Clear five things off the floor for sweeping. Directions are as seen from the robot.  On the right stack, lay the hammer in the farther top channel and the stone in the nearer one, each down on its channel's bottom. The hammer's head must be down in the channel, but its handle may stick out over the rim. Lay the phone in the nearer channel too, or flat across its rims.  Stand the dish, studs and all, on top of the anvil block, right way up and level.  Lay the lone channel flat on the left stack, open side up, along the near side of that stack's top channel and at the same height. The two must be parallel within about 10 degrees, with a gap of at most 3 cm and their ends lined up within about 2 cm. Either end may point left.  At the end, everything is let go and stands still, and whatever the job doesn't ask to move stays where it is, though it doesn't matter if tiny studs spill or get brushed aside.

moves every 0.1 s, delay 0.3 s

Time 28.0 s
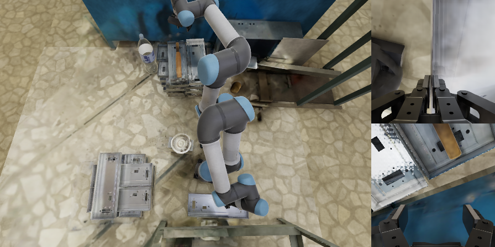C573 R497709484511597524409500542062 L548767214447584511496511401003

L447447522503517504497
L450444525496522506497
L455449526492528508497
L459456524493530507497
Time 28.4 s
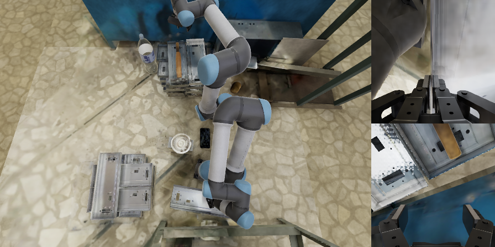C573 R497709484511597524409500542062 L524751221448578536478528407003

L460466517491536508497
L459471512488541509497
L448481508488544508497
L438486508489544505497
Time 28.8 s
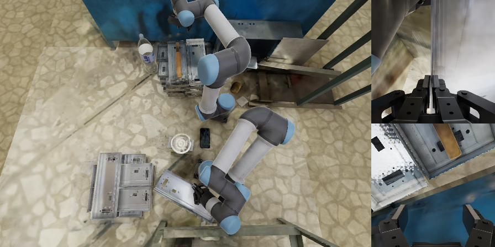C573 R497709484511597524409500542062 L510736229455577545447517417003

L425494505491538501497
L420497502492532500497
L417504498493525499497
L417506496494522500497
